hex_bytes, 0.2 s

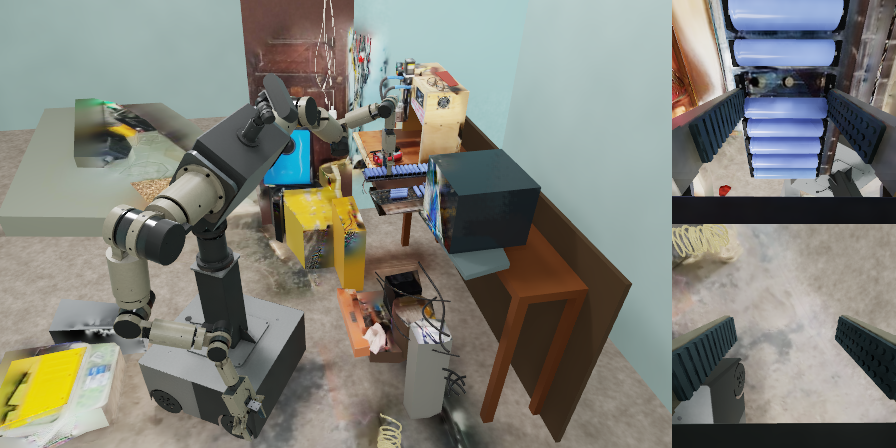R -241 1364 874, 27 95 -13, -38 -2 -93, 76. L 226 1060 1944, 0 100 -1, 17 -1 -99, 65. Base. Head 52 58. Camera 1127, 0 57 82, 100 0 0

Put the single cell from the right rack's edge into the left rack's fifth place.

80080080080080080000080080080A800800800000800800800800800
